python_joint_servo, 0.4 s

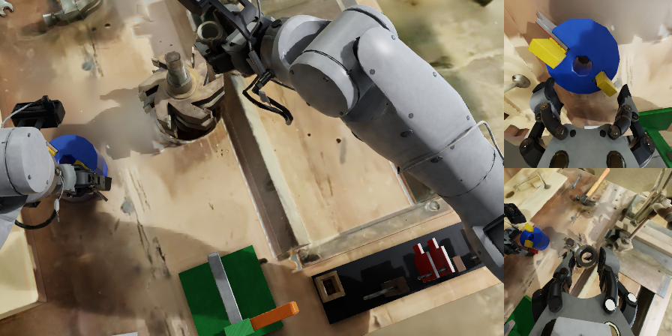R joints -28 -73 49 -87 -48 8 64, 611 -17 224, 68 46 -58, 56 -83 0, 43. L joints 7 -46 -4 -79 4 22 -69, 516 258 54, 18 -3 -98, -20 -98 0, 105. Camera 223 42 798, 30 -9 -95, -29 -96 0
right.servo_j([-0.490, -1.274, 0.860, -1.518, -0.831, 0.144, 1.113])
right.gripper.move(0.043)
left.servo_j([0.114, -0.805, -0.069, -1.373, 0.073, 0.390, -1.199])
left.gripper.move(0.105)

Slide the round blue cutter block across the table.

right.servo_j([-0.490, -1.274, 0.861, -1.518, -0.830, 0.144, 1.113])
right.gripper.move(0.000)
left.servo_j([0.120, -0.753, -0.045, -1.497, 0.098, 0.282, -1.205])
left.gripper.move(0.104)
